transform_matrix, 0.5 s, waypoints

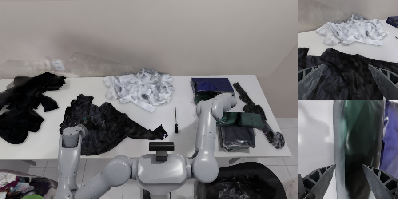R 570 -461 68, 55 -3 -84, 84 -4 55, 49. L 353 395 206, 76 -32 -57, -38 -92 1, 83. Camera -200 39 1247, 56 1 -83, -1 -100 -2
right matrix: 0.049 0.836 0.547 0.570 0.999 -0.038 -0.032 -0.461 -0.006 0.548 -0.836 0.068; gripper: 0.049
left matrix: 0.528 -0.385 0.757 0.353 -0.210 -0.923 -0.323 0.395 0.823 0.012 -0.568 0.206; gripper: 0.083

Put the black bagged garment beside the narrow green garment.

right matrix: 0.050 0.838 0.543 0.568 0.999 -0.040 -0.030 -0.461 -0.004 0.544 -0.839 0.058; gripper: 0.050
